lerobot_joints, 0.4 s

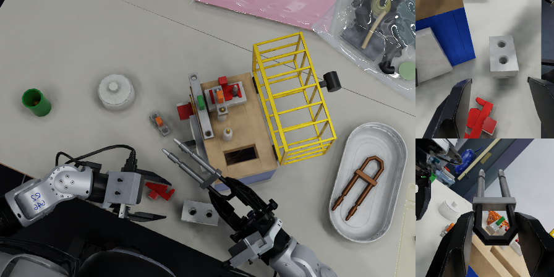R joints -22 -54 45 -2 -1 -50 -2, 227 -28 147, 37 90 24, 59 -43 68, 37. L joints -1 61 -17 -31 -30 9 -37, 185 65 63, 22 -87 -44, -97 -23 -3, 52. Camera 101 -53 940, 24 9 -97, 37 -93 0
{"right_j1.pos": -21.6, "right_j2.pos": -54.2, "right_j3.pos": 45.2, "right_j4.pos": -1.7, "right_j5.pos": -1.2, "right_j6.pos": -50.4, "right_j7.pos": -2.2, "right_grip.pos": 45, "left_j1.pos": -0.6, "left_j2.pos": 61.3, "left_j3.pos": -17.0, "left_j4.pos": -31.3, "left_j5.pos": -29.7, "left_j6.pos": 8.9, "left_j7.pos": -36.8, "left_grip.pos": 64}

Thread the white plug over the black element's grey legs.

{"right_j1.pos": -20.0, "right_j2.pos": -51.2, "right_j3.pos": 43.9, "right_j4.pos": 1.8, "right_j5.pos": -5.3, "right_j6.pos": -54.2, "right_j7.pos": -5.6, "right_grip.pos": 0, "left_j1.pos": -3.4, "left_j2.pos": 58.1, "left_j3.pos": -22.6, "left_j4.pos": -31.7, "left_j5.pos": -26.6, "left_j6.pos": 13.0, "left_j7.pos": -34.6, "left_grip.pos": 65}
